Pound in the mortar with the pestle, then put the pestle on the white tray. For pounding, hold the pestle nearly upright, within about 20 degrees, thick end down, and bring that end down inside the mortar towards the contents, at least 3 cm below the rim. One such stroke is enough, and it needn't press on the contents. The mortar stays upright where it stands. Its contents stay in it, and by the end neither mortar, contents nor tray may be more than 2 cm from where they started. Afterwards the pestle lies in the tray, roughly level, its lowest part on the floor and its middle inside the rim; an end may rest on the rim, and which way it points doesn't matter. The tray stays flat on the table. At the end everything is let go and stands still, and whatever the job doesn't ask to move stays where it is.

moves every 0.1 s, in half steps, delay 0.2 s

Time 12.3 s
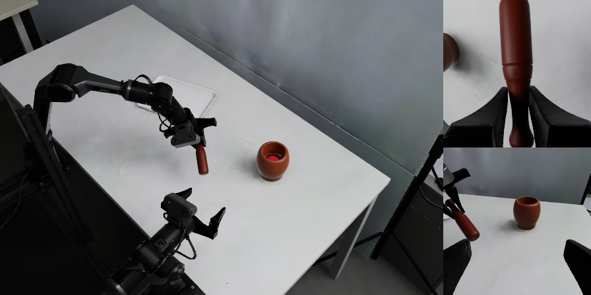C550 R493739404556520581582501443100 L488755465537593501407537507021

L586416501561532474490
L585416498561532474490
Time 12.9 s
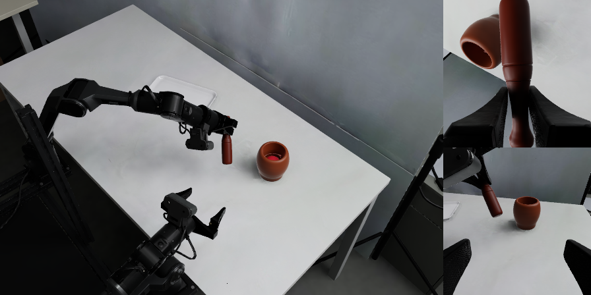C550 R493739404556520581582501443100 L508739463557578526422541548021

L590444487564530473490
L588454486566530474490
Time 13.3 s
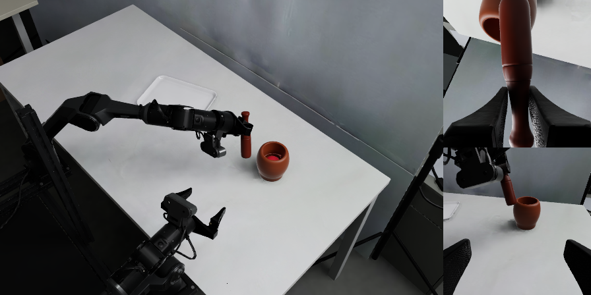C550 R493739404556520581582501443100 L524731461573556539439527575021

L571488485559526479490
L555492486550522484490
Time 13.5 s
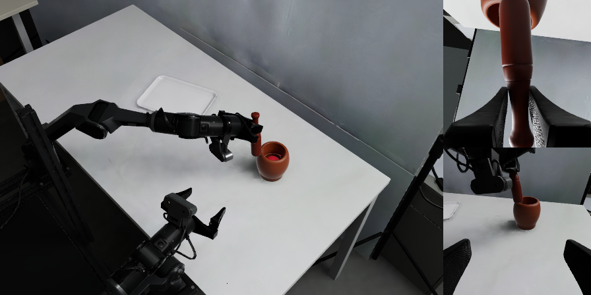C550 R493739404556520581582501443100 L531731460579545542447516583021

L531484495530514488490
L514476502518506491490
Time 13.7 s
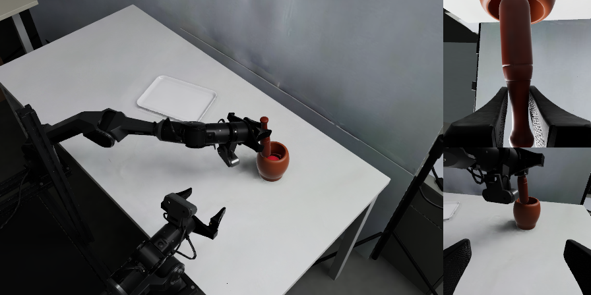C550 R493739404556520581582501443100 L536732459583537541453508588021

L507474508509502491490
L503472508506500492490
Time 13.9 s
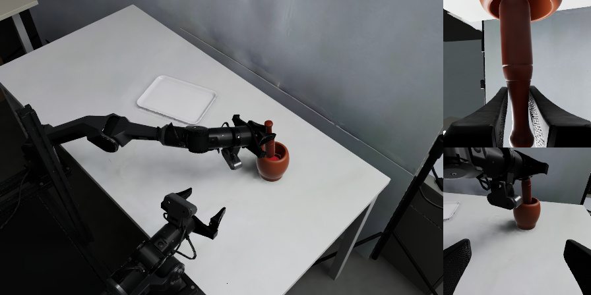C550 R493739404556520581582501443100 L539734457586531540458500591021

L503472508505500494490
L503476508503500493490
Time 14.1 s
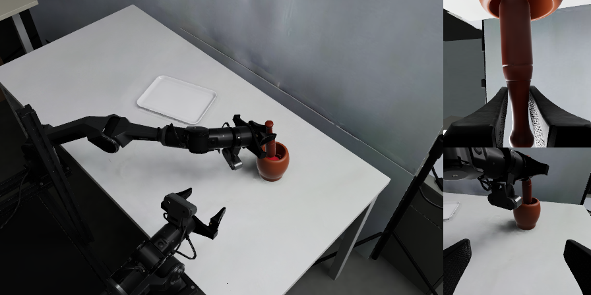C550 R493739404556520581582501443100 L540733457587530540458499591021

L501480507
L500488504
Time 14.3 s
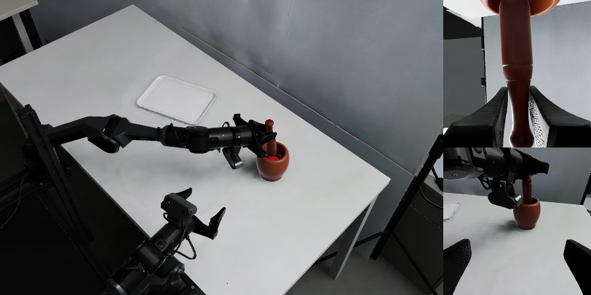C550 R493739404556520581582501443100 L540732457587528540458499591021

L499492502
L500492500
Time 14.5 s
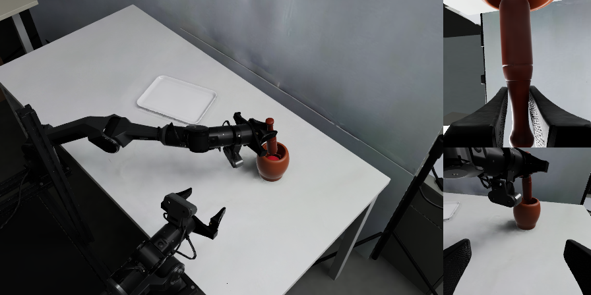C550 R493739404556520581582501443100 L540731458587527541458498591021

L498494499
L498494499
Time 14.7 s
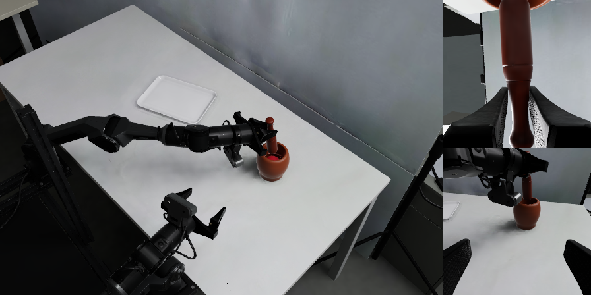C550 R493739404556520581582501443100 L540731458587527541458498591021

hold
hold
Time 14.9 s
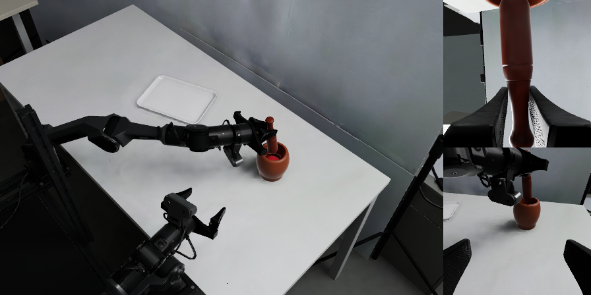C550 R493739404556520581582501443100 L540731458588526541458498591021

hold
hold
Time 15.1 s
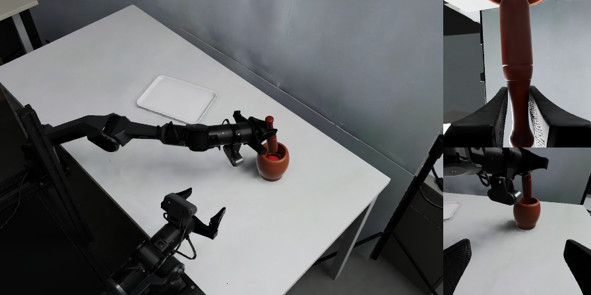C550 R493739404556520581582501443100 L540730458588526541458499591021

hold
hold
hold
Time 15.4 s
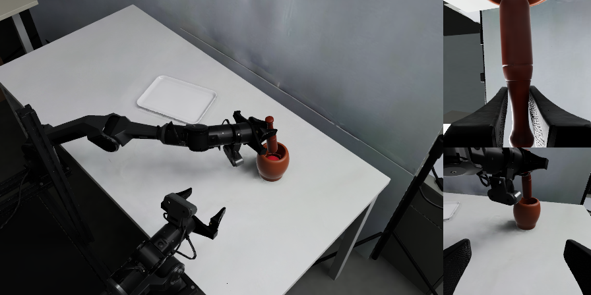C550 R493739404556520581582501443100 L540730458588526541458499591021

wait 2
L507544503
L515586510
L516596512
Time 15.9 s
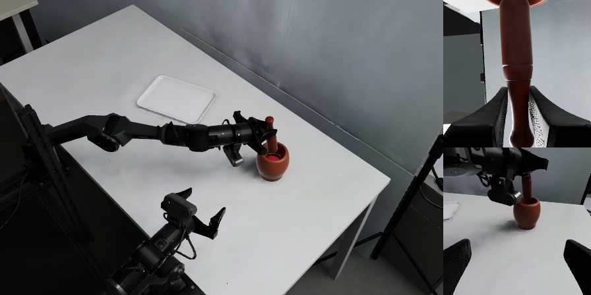C550 R493739404556520581582501443100 L540731458588526541458499591021

L514588513
L507556512
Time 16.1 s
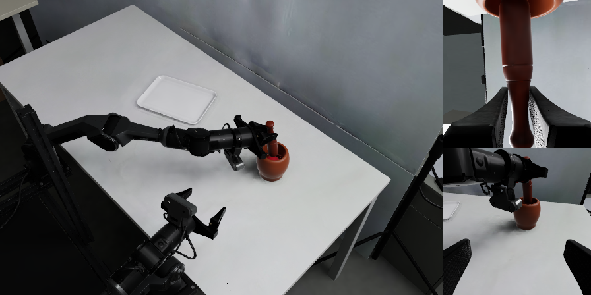C550 R493739404556520581582501443100 L541736458588525540459499591021

L504530511
L495484506
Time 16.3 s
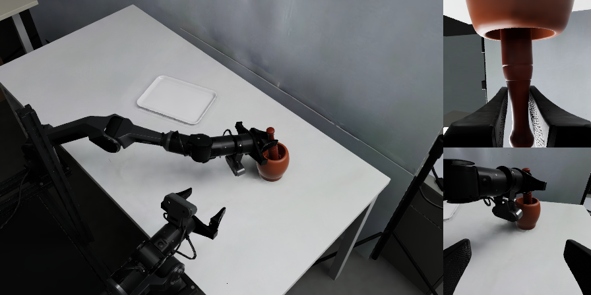C550 R493739404556520581582501443100 L542742459588525540459499591021

L488448503
L482416500
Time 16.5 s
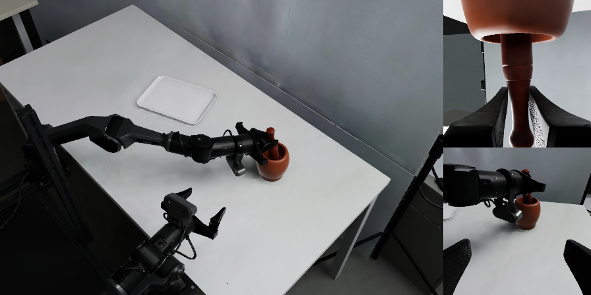C550 R493739404556520581582501443100 L542743459588525540459499591021

L478394500
L482422500
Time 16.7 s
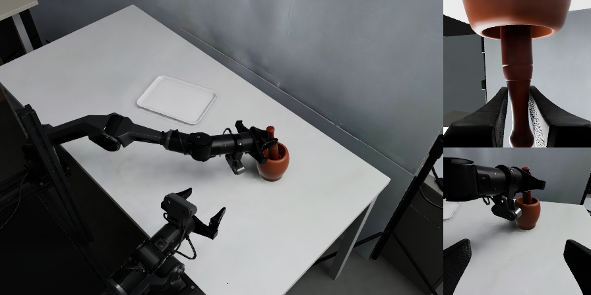C550 R493739404556520581582501443100 L542741459588526539459499591021

L488462501
L496494500
